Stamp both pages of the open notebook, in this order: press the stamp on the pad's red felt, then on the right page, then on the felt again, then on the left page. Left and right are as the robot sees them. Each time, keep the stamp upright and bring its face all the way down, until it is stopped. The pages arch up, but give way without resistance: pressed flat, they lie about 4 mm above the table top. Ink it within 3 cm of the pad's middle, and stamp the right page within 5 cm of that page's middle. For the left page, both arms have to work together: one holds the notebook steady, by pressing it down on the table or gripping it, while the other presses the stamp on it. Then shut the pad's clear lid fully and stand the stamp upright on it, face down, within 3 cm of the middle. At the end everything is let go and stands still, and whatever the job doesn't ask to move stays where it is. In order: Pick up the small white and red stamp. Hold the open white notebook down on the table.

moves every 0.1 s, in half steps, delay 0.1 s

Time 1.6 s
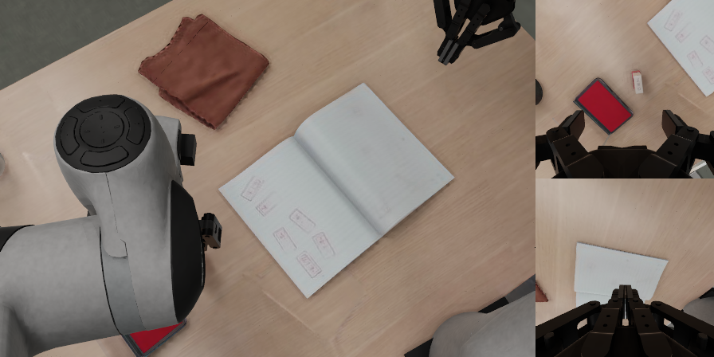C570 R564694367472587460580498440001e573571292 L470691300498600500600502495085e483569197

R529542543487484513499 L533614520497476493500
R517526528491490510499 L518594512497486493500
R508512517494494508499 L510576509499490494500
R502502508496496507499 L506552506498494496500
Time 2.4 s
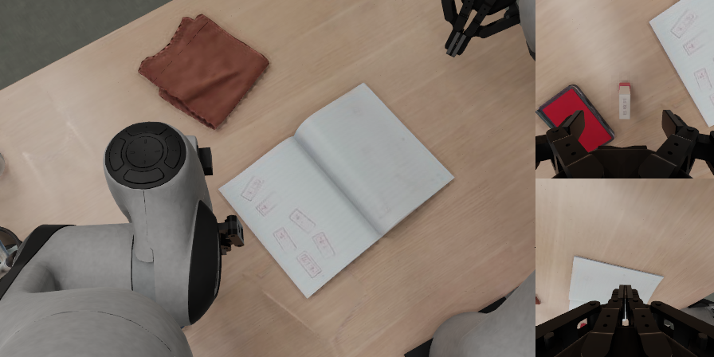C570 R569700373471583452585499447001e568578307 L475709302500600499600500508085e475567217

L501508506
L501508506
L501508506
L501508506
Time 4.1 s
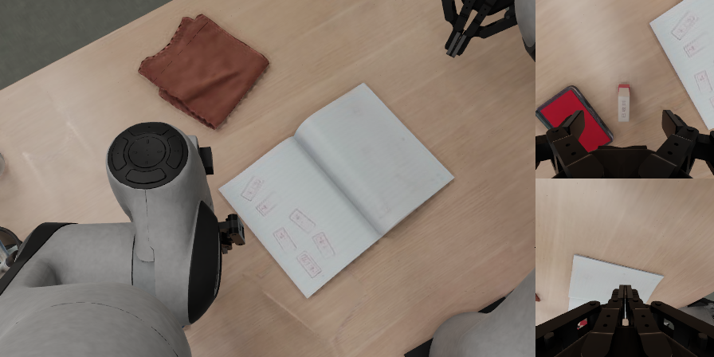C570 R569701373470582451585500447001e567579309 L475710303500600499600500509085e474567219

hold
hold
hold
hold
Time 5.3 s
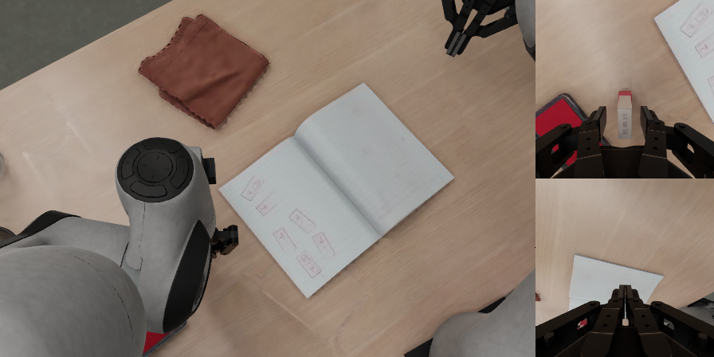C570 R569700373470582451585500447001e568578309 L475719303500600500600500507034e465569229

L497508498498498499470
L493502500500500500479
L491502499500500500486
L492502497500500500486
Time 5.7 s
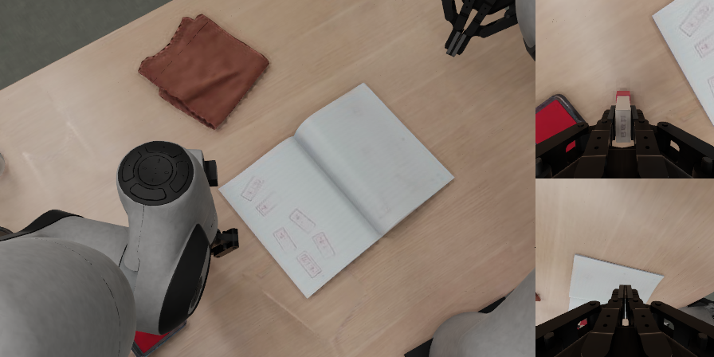C570 R569700373470582451585500447001e568578309 L476721303501600500600499507014e463570232

L492502497499500502486
L492502497
L492502497
L492502497
L492502497
L493502496
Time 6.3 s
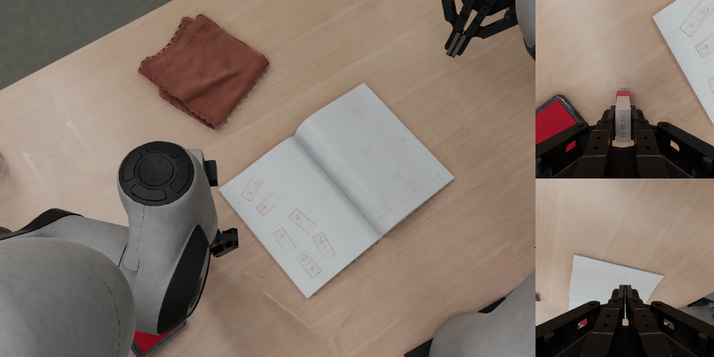C570 R569700373470582451585500447001e568578309 L475721303500600500600500507014e463570232

L498502496
L501502496
L501502496
L501502496
L501502496
L502502497
L503502495
L503502495
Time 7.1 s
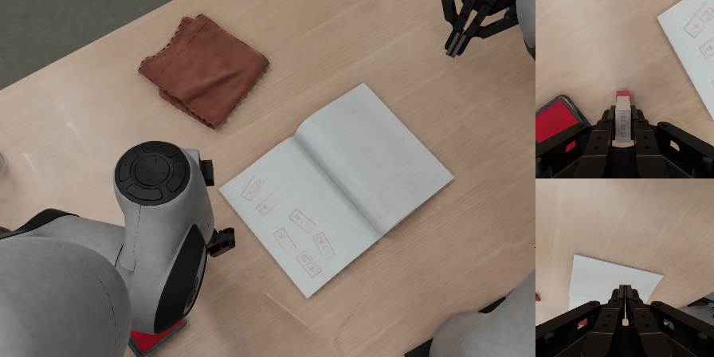C570 R569700373470582451585500447001e568578308 L474721303500600500600500508014e462570232

L503502495
L503502495
L503502495
L503502495
L502484494498502499490
L500468493498506499490
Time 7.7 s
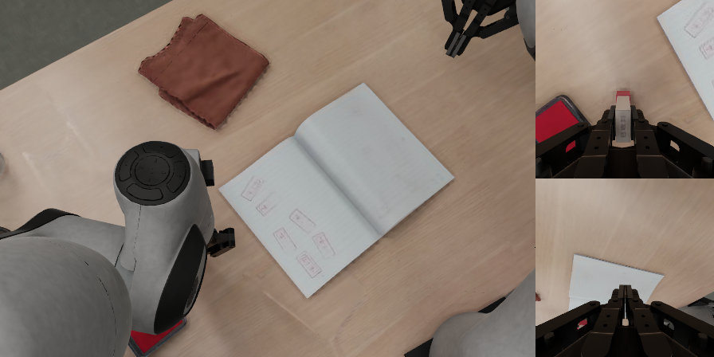C570 R569700373470582451585500447001e568578308 L474721303500600500600500508014e463570231

L483442482498522499490
L462416470501540503490
L426420448503556507490
L398434426506566509490
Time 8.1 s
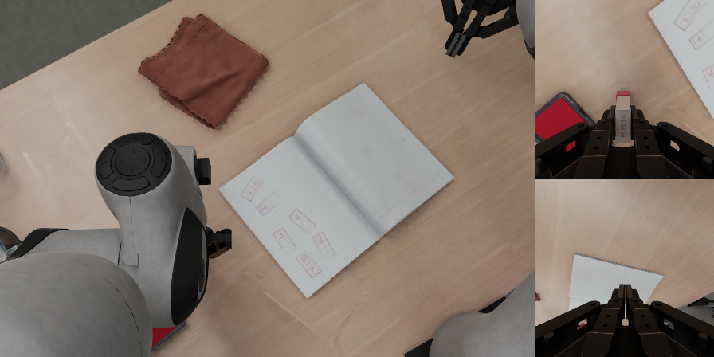C570 R569700373470582451585500447001e568578308 L474716302505600497600495499014e468568226

L390470416506564509490
L397500414506558506490
L431522434502540504490
L457534459503526502490
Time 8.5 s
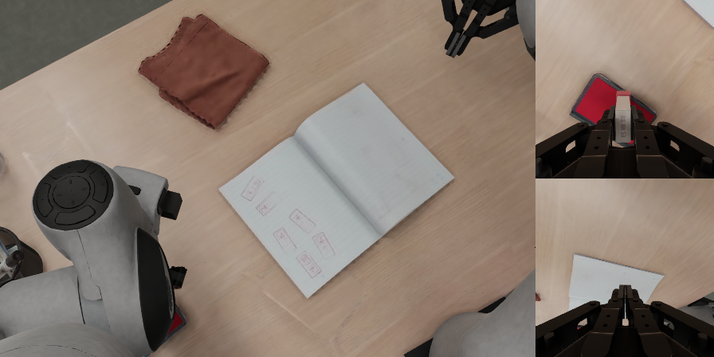C570 R569700373470582451585500447001e568578308 L459713292501600497596498471014e474567214

L481532482504516501490
L489528495504510501490
L492524497504508501490
L491522496504506501490
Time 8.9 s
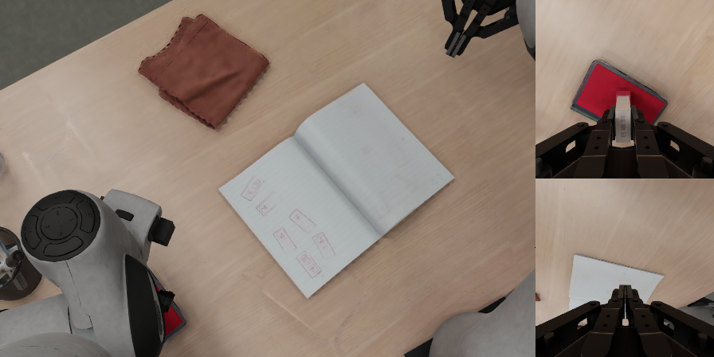C570 R569700373470582451585500447001e568578308 L457717288501600498593499464014e472567216

L490520493503506502490
L490520491
L492518490
L493518488
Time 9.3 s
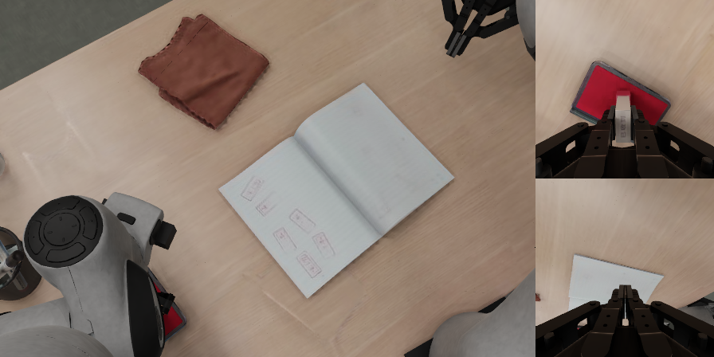C570 R569700373470582451585500447001e568578308 L457718288500600499593500462014e471567218

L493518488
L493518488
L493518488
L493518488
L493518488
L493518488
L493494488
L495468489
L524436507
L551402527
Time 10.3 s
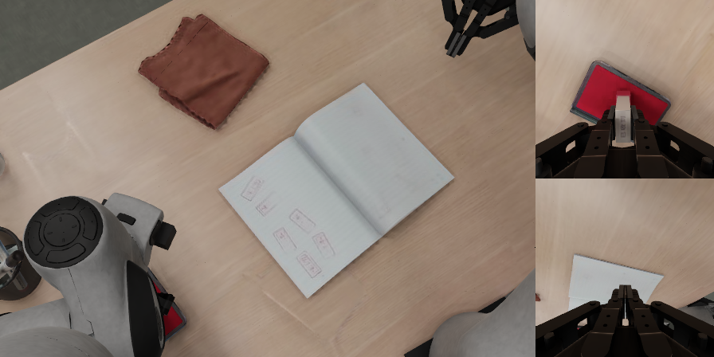C570 R569700373470582451585500447001e568578308 L457718288500600498593499463014e472567217

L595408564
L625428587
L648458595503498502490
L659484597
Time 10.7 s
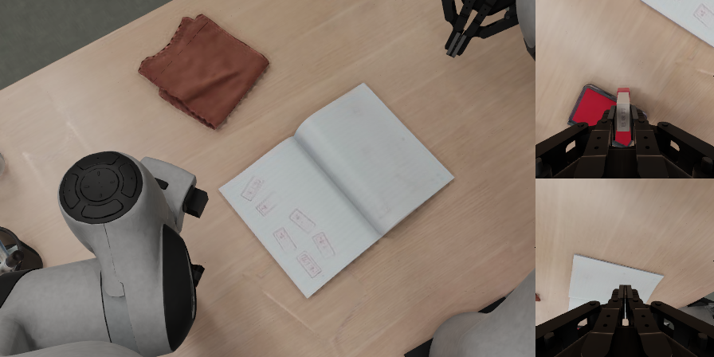C570 R569700373470582451585500447001e568578308 L469707296499600500592501461011e477567210

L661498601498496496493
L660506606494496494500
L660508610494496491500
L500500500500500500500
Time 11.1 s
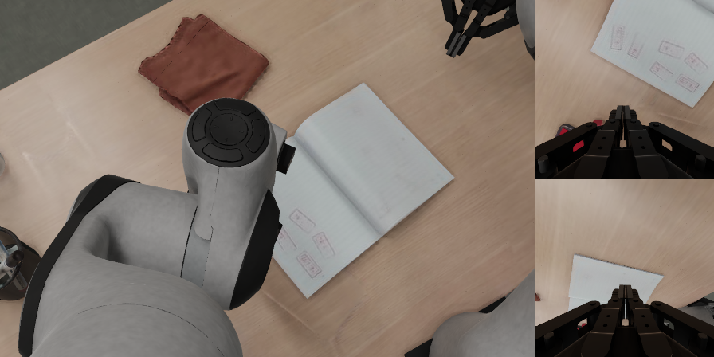C570 R569700373470582451585500447001e568578308 L492705310496600502592505461001e475568219

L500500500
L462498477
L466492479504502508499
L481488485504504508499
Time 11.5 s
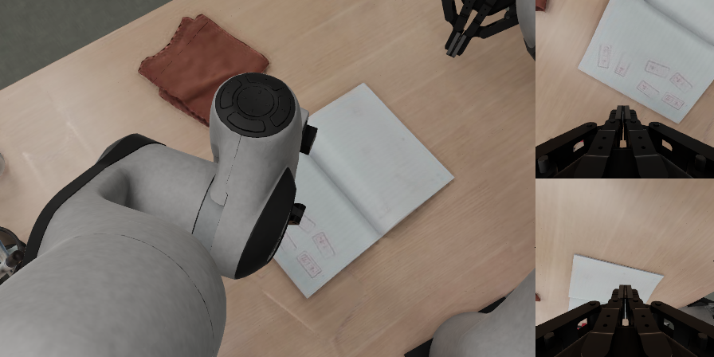C570 R569700373470582451585500447001e568578308 L497706313498600500593502462001e470569227

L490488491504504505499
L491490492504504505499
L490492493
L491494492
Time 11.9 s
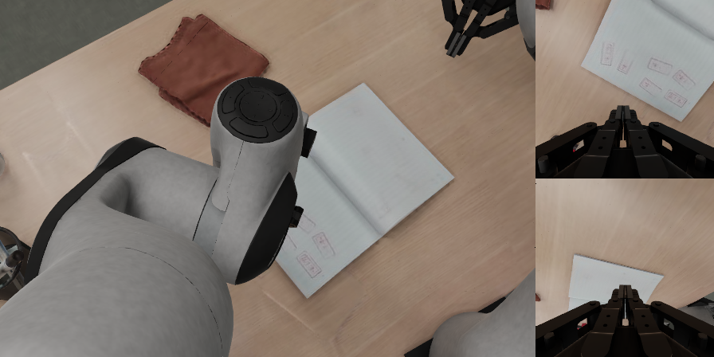C570 R569700373470582451585500447001e568578308 L496706313497600501592503462001e472568225

L490494493
L490494493
L470490480503504502540
L451486469502506501540
L407486445502508501540
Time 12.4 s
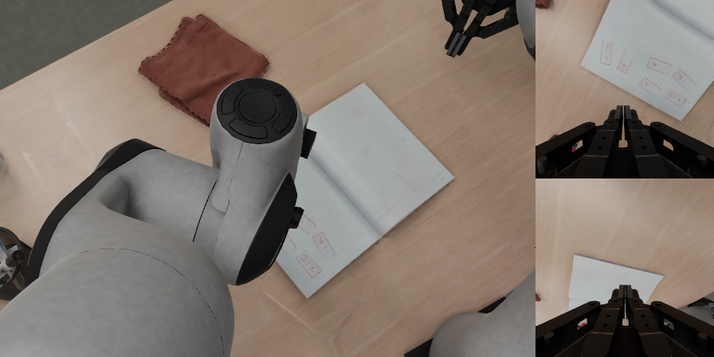C570 R569700373470582451585500447001e568578308 L496706312497600500592503462008e472568224

L370486424503510502540
L350486411505512503540
L346484403507512504540
L383498423508510506540
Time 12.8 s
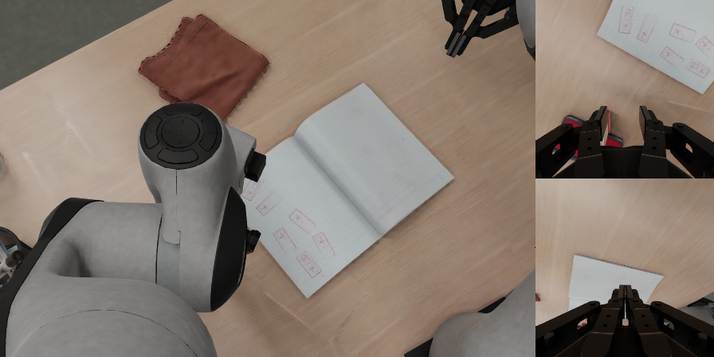C570 R569700373470582451585500447001e568578308 L480706303500600498591500460041e476567216

L420512444508508506540
L461512469507508504532
L484506484506506502524
L493498496506506502515
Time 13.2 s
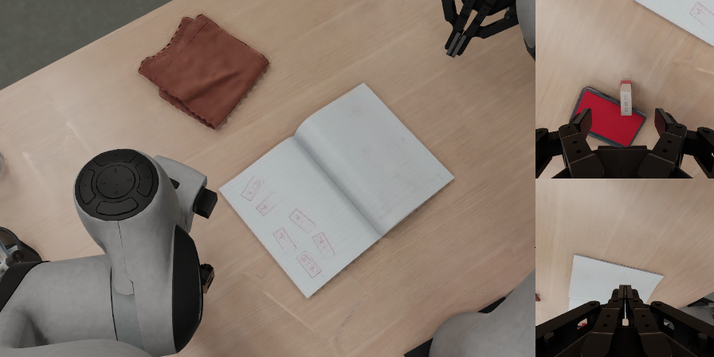C570 R569700373470582451585500447001e568578308 L468708295498600499591502458074e478567209

L496494499506504502507
L496494499504504501500
L496494499504504501500
L496494499504504501500
L496494499504504501500
L496494499504504501500
L496494499504504501500
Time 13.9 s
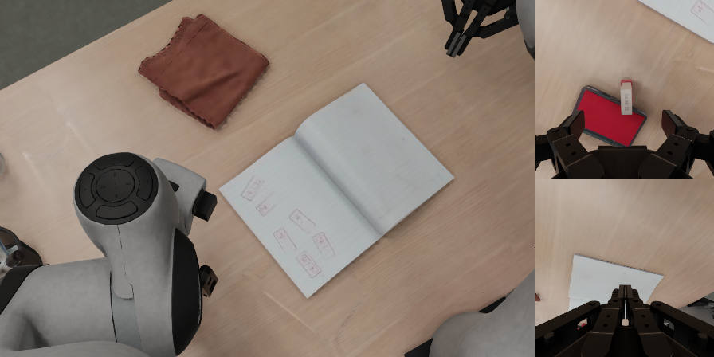C570 R569700373470582451585500447001e568578308 L468708295497600499591502458084e478567209

L496496499504504501500
L495496497
L495496497
L498498496
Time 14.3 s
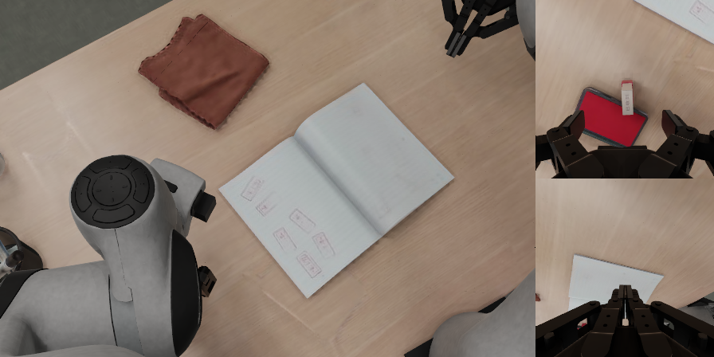C570 R569700373470582451585500447001e568578308 L467708295498600501590502456084e478567209

hold
hold
hold
L497520498502502501460
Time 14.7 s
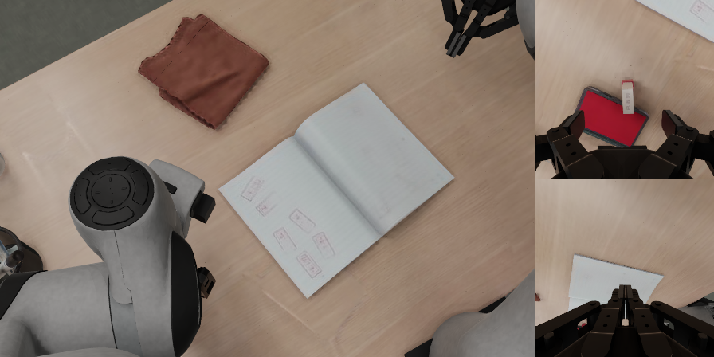C570 R569700373470582451585500447001e568578308 L467708295498600501590503456084e478567208

L492540497502504501460
L495558497500504500460
L497572498498502499460
L499566502497500498460
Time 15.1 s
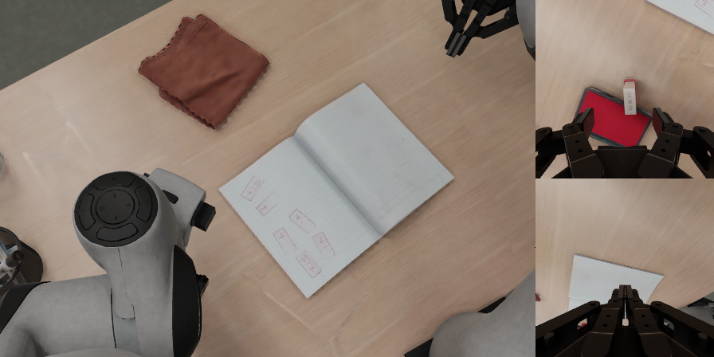C570 R569700373470582451585500447001e568578308 L466711294496600503589505454060e477567211

L507556504496496495460
L510538507496496495460
L510524509496494495462
L509514511498494496470
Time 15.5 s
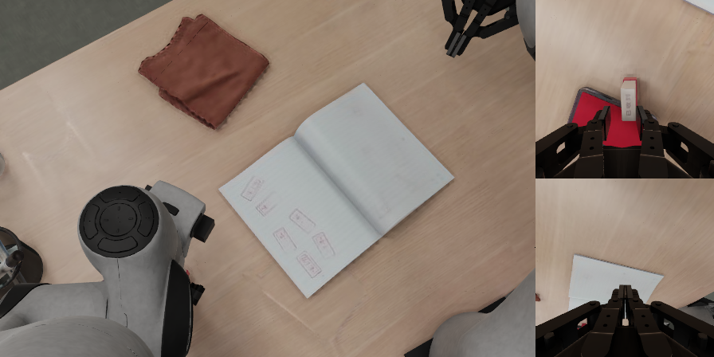C570 R569700373470582451585500447001e568578308 L465718293496600502588505453025e472567219

L508508513499494497479
L507508512499496497486
L508508510499496497486
L506508509499496497486
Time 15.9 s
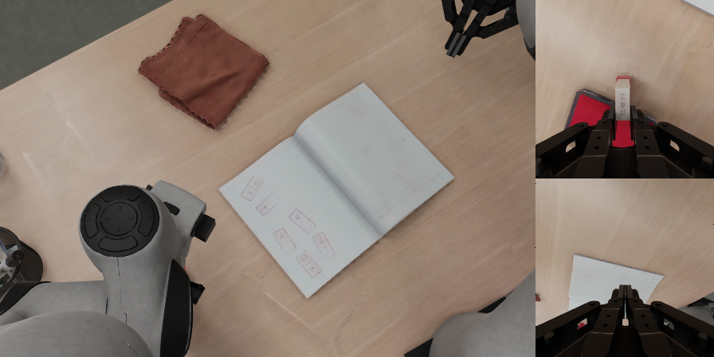C570 R569700373470582451585500447001e568578308 L465719293496600502588504453014e472567221

L506508509
L506508509498496496490
L507508507498496496490
L507508507498496496490
L506508509498496496490
L506508509498496496490
L506508509498496496490
L506508509
L506508509
L506508509
L506506506
L506506502
L507506497
